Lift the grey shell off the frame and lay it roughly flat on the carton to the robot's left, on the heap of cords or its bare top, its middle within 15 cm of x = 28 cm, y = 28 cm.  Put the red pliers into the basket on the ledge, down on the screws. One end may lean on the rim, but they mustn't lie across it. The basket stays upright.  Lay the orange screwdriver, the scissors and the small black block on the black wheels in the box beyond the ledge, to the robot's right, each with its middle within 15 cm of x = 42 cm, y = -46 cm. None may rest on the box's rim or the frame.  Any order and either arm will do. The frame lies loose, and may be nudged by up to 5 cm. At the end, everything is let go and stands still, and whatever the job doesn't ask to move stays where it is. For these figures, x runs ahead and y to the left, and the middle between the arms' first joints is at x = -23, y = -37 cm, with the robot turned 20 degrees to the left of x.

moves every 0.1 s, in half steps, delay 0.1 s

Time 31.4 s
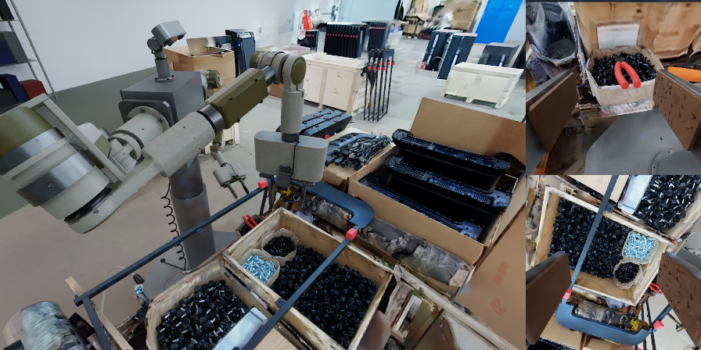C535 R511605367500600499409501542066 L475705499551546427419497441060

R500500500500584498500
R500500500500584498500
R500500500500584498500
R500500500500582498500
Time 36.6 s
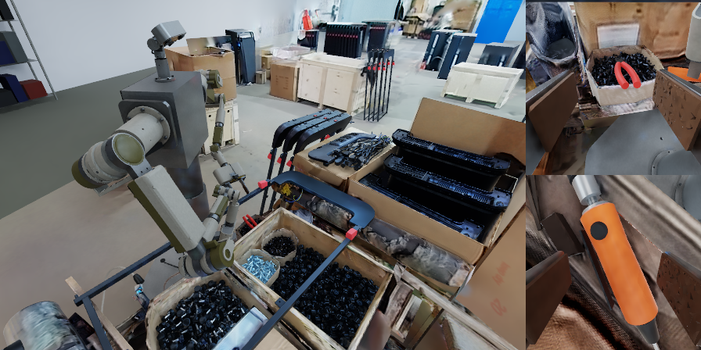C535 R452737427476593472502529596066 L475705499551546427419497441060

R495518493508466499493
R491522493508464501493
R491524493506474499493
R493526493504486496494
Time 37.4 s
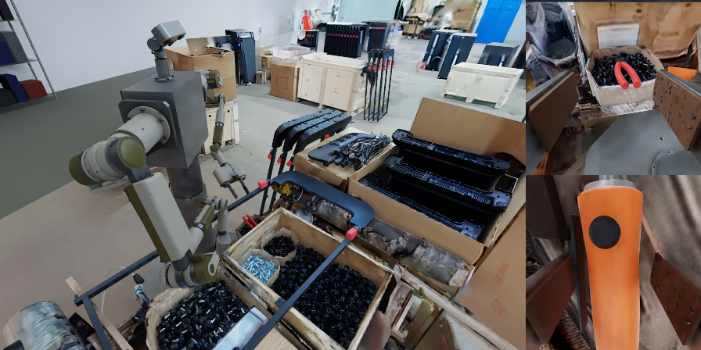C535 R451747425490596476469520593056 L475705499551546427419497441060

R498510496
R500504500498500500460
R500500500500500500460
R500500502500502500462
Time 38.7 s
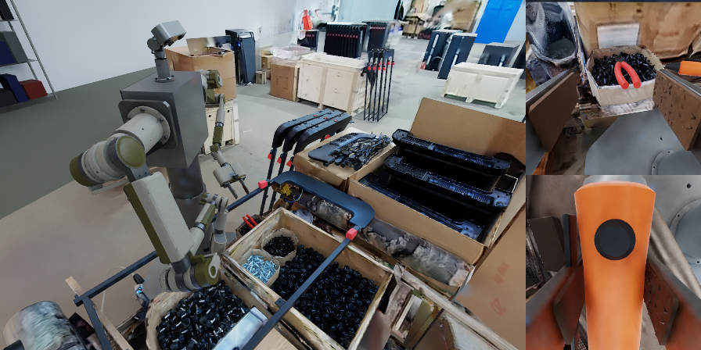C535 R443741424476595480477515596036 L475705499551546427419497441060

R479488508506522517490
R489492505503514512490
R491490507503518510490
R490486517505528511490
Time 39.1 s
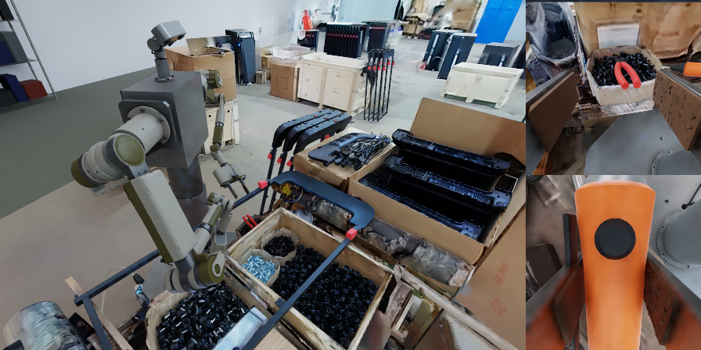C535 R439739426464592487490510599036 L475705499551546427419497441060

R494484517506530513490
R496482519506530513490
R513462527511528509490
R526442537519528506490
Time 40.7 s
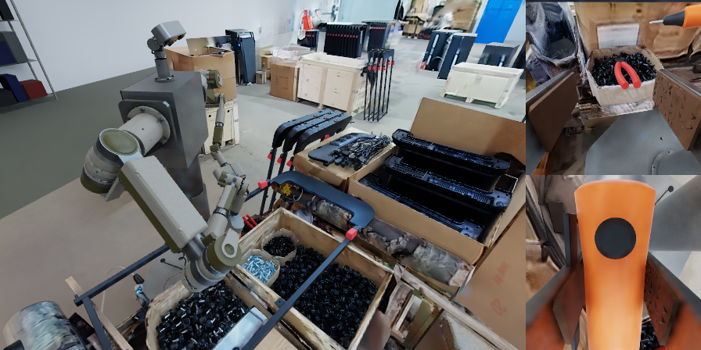C535 R456707429466594505464482592036 L475705499551546427419497441060

R513448476498464498490
R512440479498464500490
R532428478498468498490
R549418474495472494490
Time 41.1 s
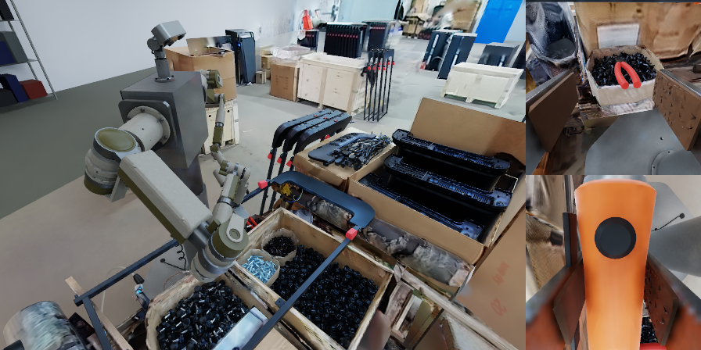C535 R459696424466594494442484580036 L475705499551546427419497441060

R569424468495482491490
R577432467495490491490
R580436461493494489490
R582440460493494489490
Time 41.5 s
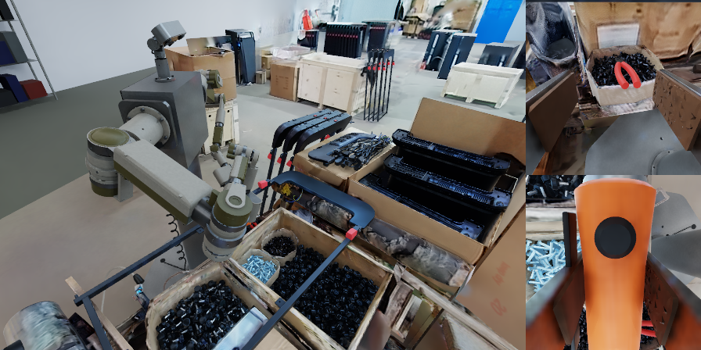C535 R475678416474595485431493572036 L475705499551546427419497441060

R580442457495498489490
R577442455494502487490
R577442453493502489490
R577442455495502489490
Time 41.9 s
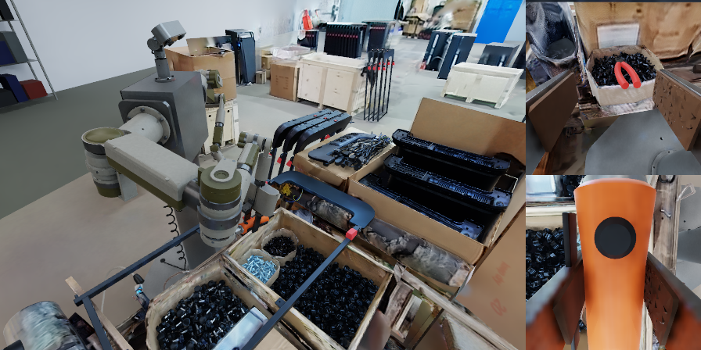C535 R491666406482596480430502572036 L475705499551546427419497441060

R545466475497502492490
R511490493
hold
hold
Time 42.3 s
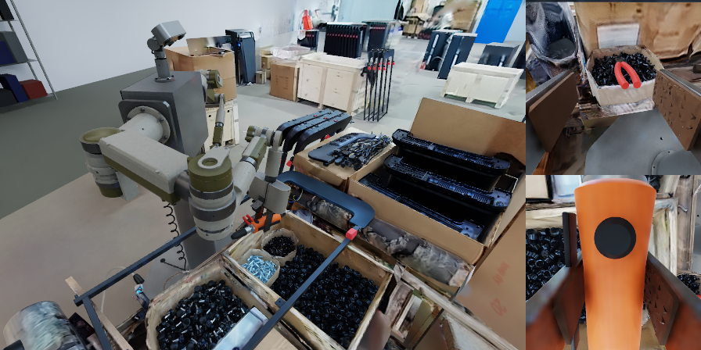C535 R497662403485597479432505573036 L475705499551546427419497441060

hold
R508510503502500500490
R529534507506502495490
R552564510509502491490
R567594508509502489490
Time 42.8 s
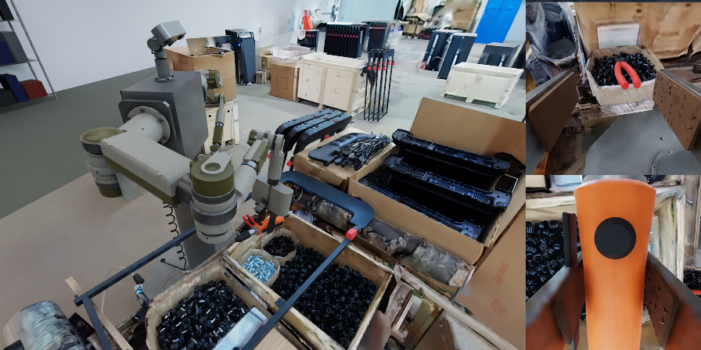C535 R502667404488598482432505573036 L475705499551546427419497441060

R577618503509502487490
R578634493506502485490
R570644480502500484490
R555644472498494484490
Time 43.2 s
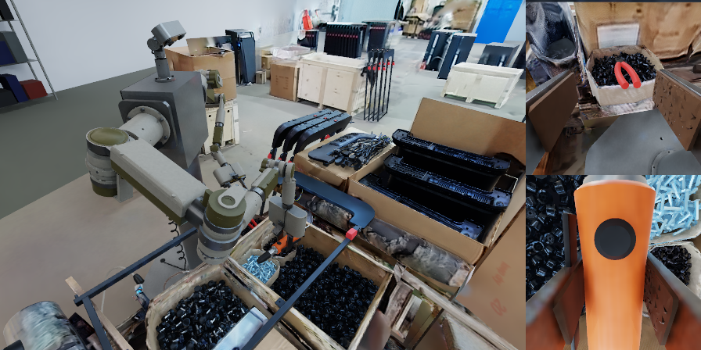C535 R520692403500599488434509575036 L475705499551546427419497441060

R536636466496492486490
R520618465495492491490
R509590471495492494490
R500554482496496496490
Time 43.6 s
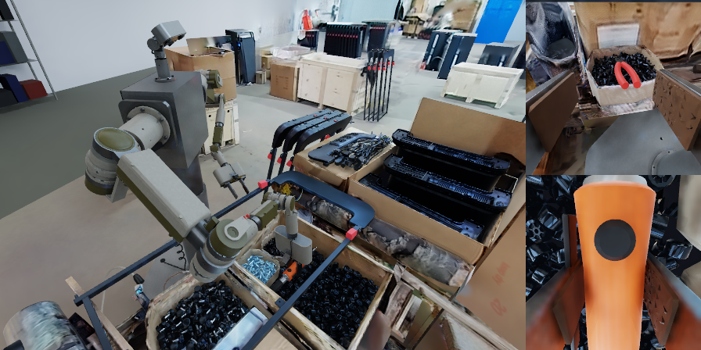C535 R528718396511598485431518570036 L475705499551546427419497441060

R497520494
R498504500
hold
hold
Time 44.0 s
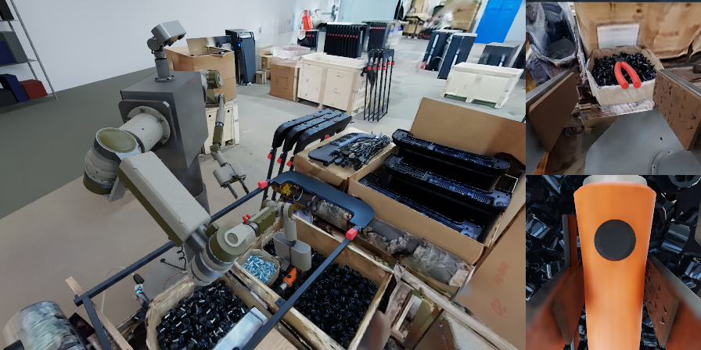C535 R528723394512598484431520569036 L475705499551546427419497441060

hold
R500502500
R500504500
R500504500
R500504500
R500506500
R500506500
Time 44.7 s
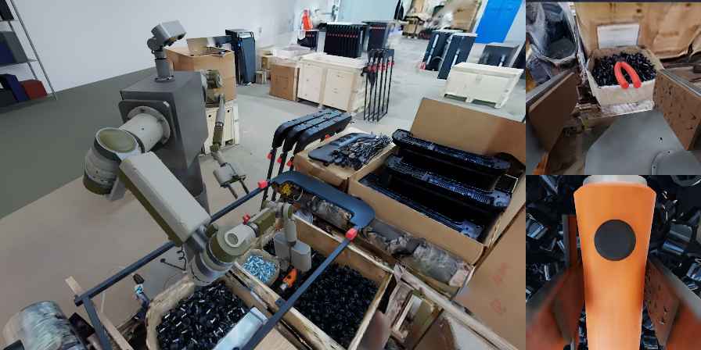C535 R528724394512598484431520569036 L475705499551546427419497441060

R500504500
R500504500
R500506500
R500506500
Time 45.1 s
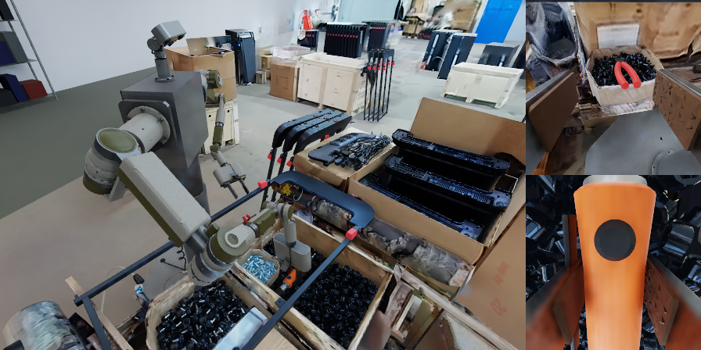C535 R529724395513598484431520569036 L475705499551546427419497441060

R500500500
R500500500
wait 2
R500498500
R500494500
R500496500500500500514
R500500500500500500514
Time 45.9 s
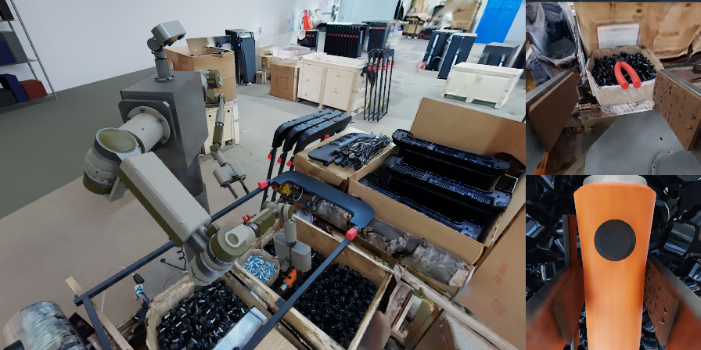C535 R529724395513598484431520569038 L475705499551546427419497441060

R500500500500500500509
hold
hold
hold
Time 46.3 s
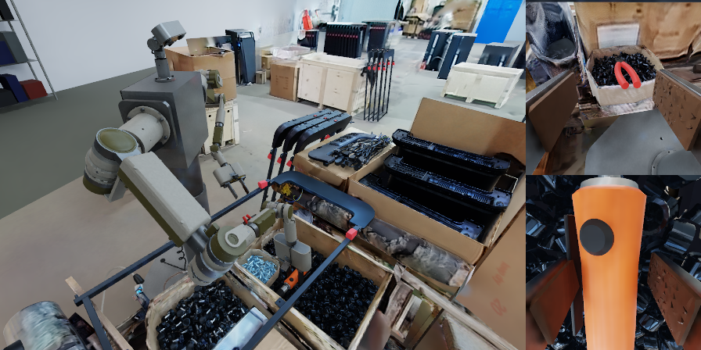C535 R529724395513598484431521569051 L475705499551546427419497441060

R489458509
R478418519500502500500
R461418527496512500515
R442430537494520503515
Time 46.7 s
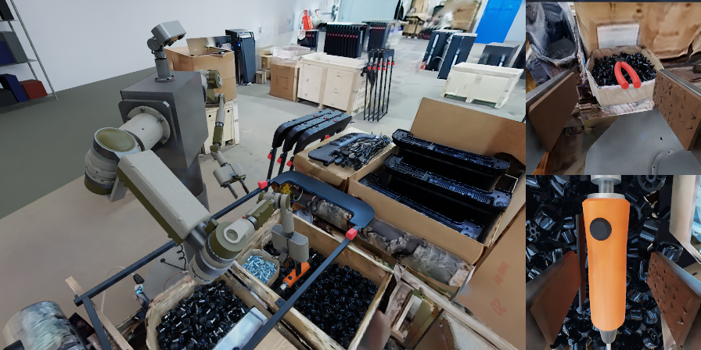C535 R525713398512598483433521571056 L475705499551546427419497441060

R434438538494520503518
R432438542494518503514
R435442544494522503508
R436446542492526503505
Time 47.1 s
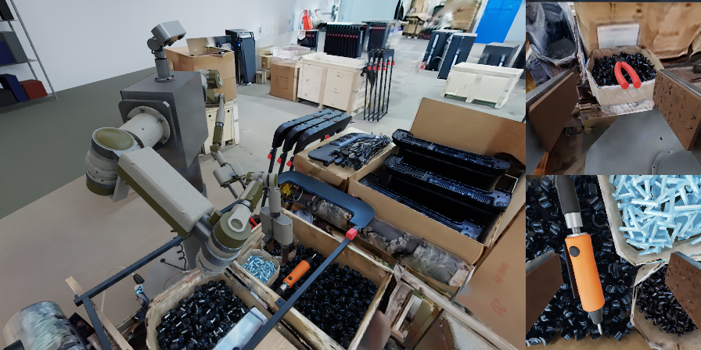C535 R510700405506597476445523580080 L475705499551546427419497441060

R438448541493528505500
R440450541493530505500
R440450539493530505500
R438452537493530505500
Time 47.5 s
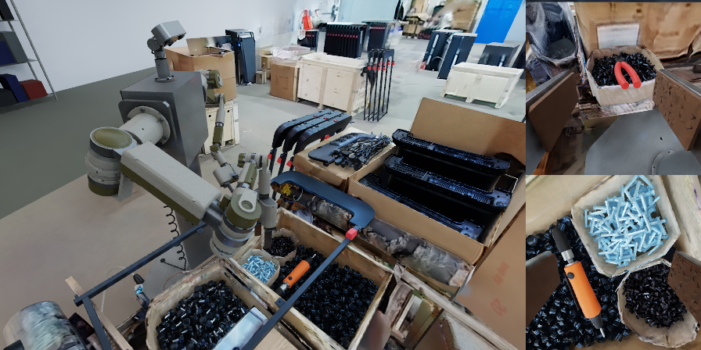C535 R496689413495595470465527590083 L475705499551546427419497441060

R440452537491530505500
R440450539490530503500
R438450537490530503500
R440450537493530505500
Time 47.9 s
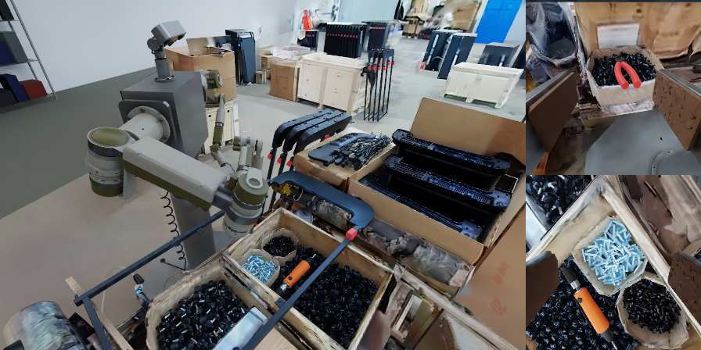C535 R482678421484592465487533594083 L475705499551546427419497441060

R440450537493532505500
R440450535491532505500
R440450535491530505500
R440450535491530505500
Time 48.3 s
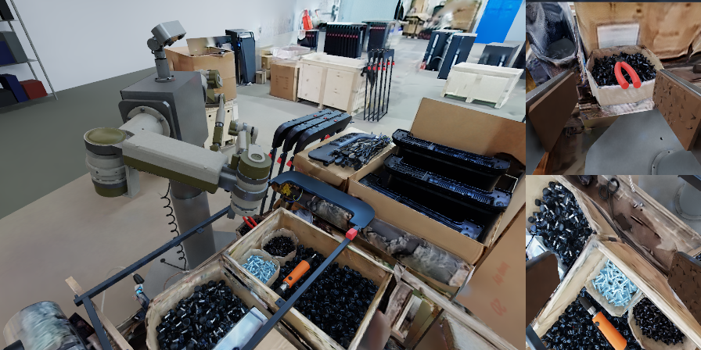C535 R468667429471589464509540591083 L475705499551546427419497441060

R468472520494516503500
R494494503
hold
hold
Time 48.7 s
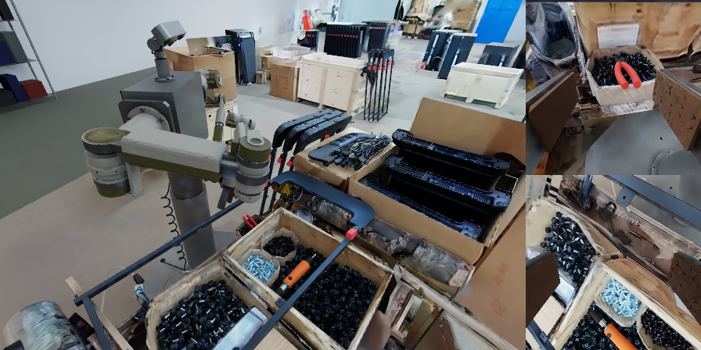C535 R462662432466587465517543589083 L475705499551546427419497441060

R502504502502500498500
R504518502502504498500
R508536501504510496500
R510552501505514493500
R510566499505516493500
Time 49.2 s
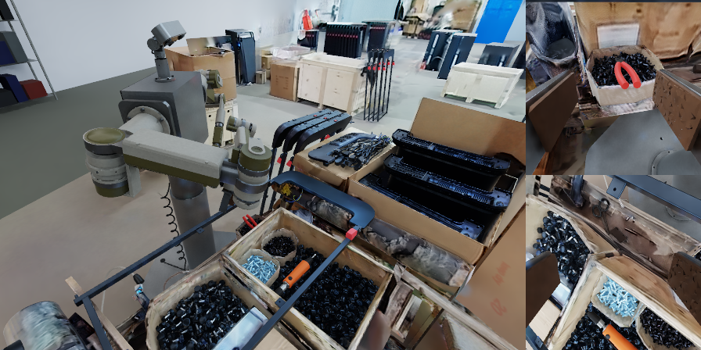C535 R464668433468589468523540589083 L475705499551546427419497441060

R507580495505520491500
R505592491503524490500
R499600488503526492500
R492604483503526490500
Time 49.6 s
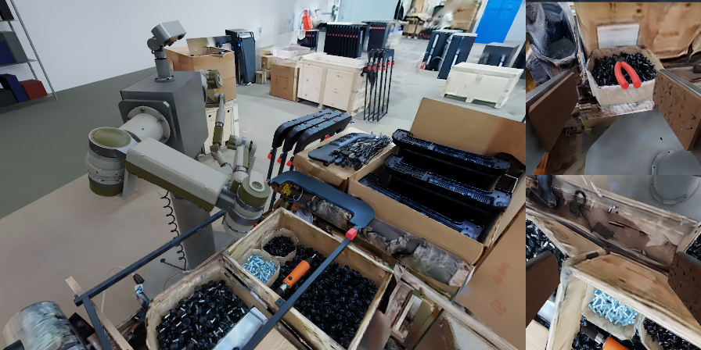C535 R467686432470593476540534585083 L475705499551546427419497441060

R483608474501526490500
R476608469499526488500
R467604461497526488500
R457600459495522491500
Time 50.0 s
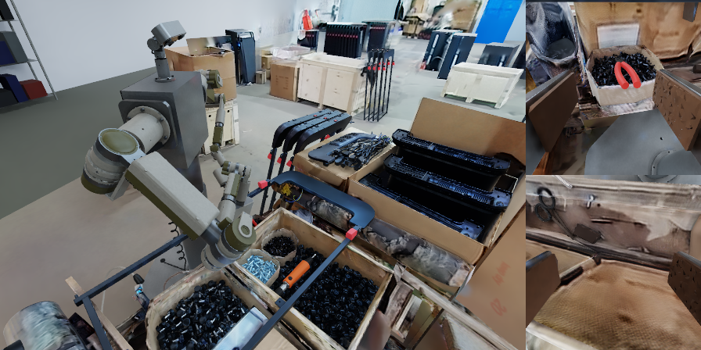C535 R464708427476595483559529575083 L475705499551546427419497441060

R449592456495520491500
R445582456495518491500
R443572456493516491500
R445558460493514493500
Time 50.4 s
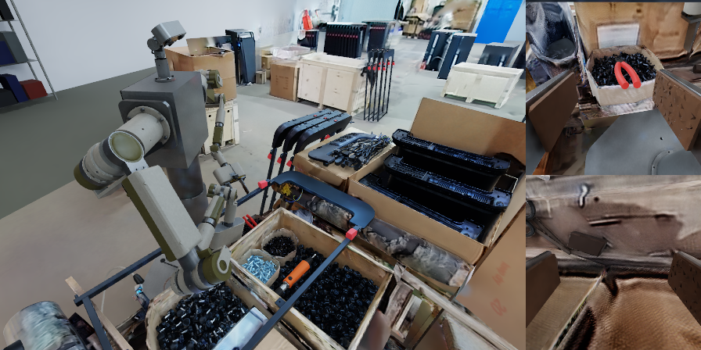C535 R455727418482597482572525564083 L475705499551546427419497441060

R449546464493510495500
R456536469495506494500
R467524480498504496500
R478514486
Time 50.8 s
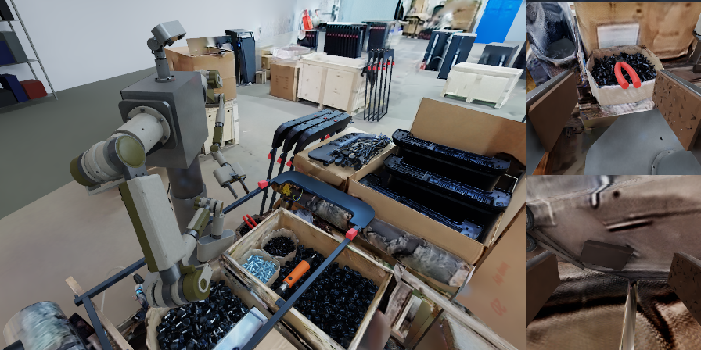C535 R446736411486597480578524558083 L475705499551546427419497441060

R493506495
hold
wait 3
R500514496503506494500
R498540484510514483500
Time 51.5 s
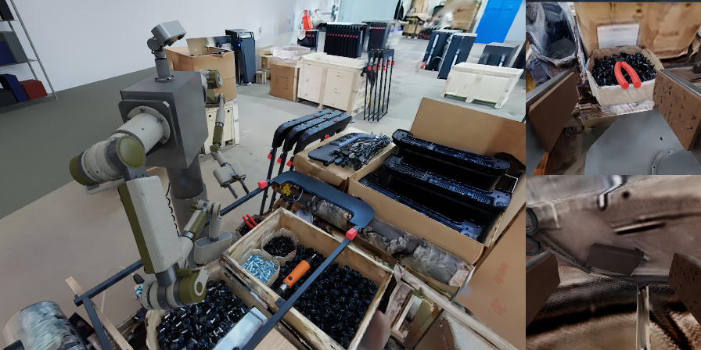C535 R444738411486597481579522557083 L475705499551546427419497441060

R493554471514514478500
R487540473512510484500
R490516483504504496500
R495504491
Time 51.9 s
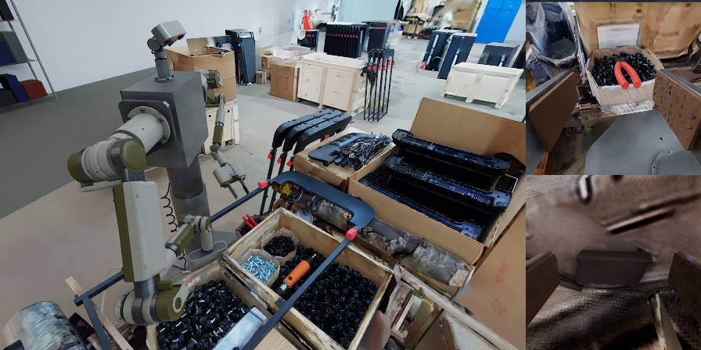C535 R443747406497599490586507551083 L475705499551546427419497441060

hold
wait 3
R500504500
R500506500
R500504500
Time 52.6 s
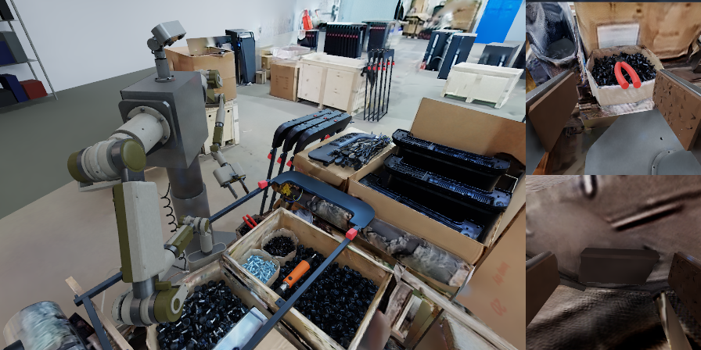C535 R443747406497599490586508551083 L475705499551546427419497441060

R500504500
R500504500
R500504500
R500504500
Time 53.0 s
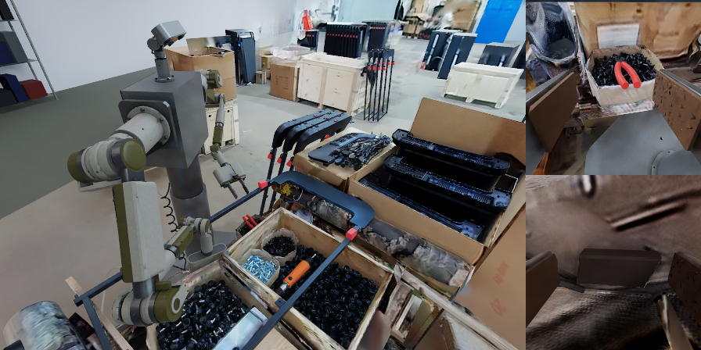C535 R443748406497599490586508551083 L475705499551546427419497441060

R500506500
R500506500
R500504500
R500504500
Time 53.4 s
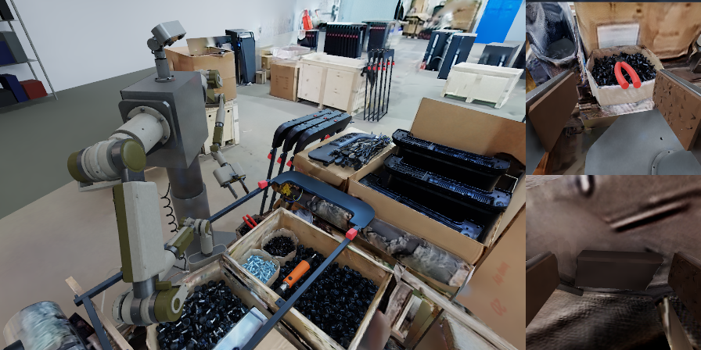C535 R443749406497599490586508551083 L475705499551546427419497441060

R500504502
R500504500
R500504500
R500504500
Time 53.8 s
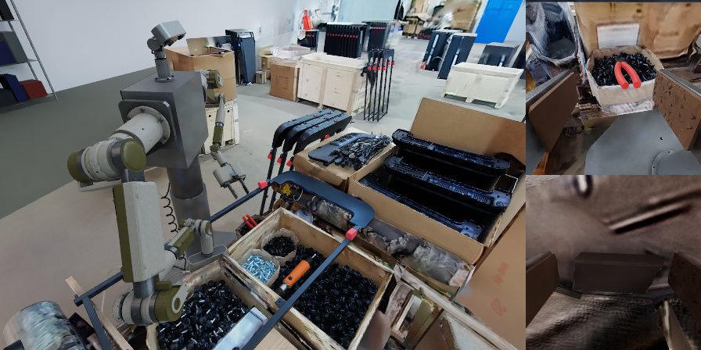C535 R443750406497599490586508551083 L475705499551546427419497441060

R498504500
R500504500
hold
R500502500
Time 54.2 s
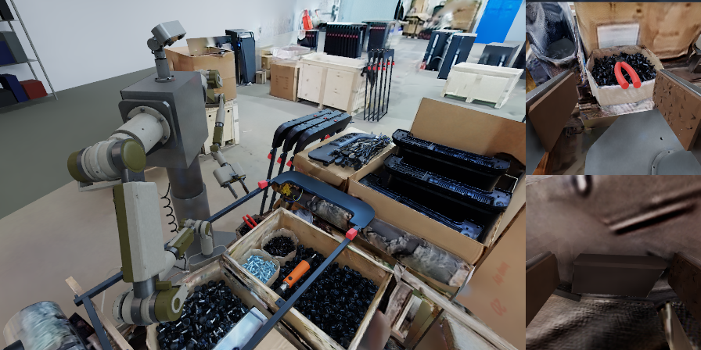C535 R443751406497599490586508551083 L475705499551546427419497441060

hold
R500502502
R500504502
hold
R500502500
